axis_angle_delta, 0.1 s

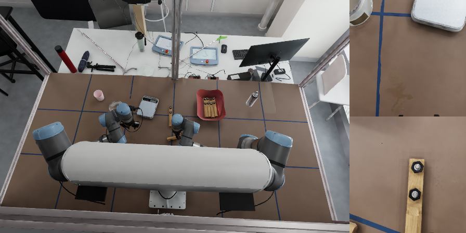R 396 -41 76, 0 0 -100, -94 -33 0, 42. L 396 296 190, 0 0 -100, 4 -100 0, 42. Camera -155 -25 1609, 42 0 -91, 4 -100 2

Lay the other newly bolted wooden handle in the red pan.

right position: 0.1 -0.3 -0.3; rotation: -0.07 0.03 -1.00 1.3; gripper: 4.2
left position: 0.0 0.0 0.0; gripper: 4.2
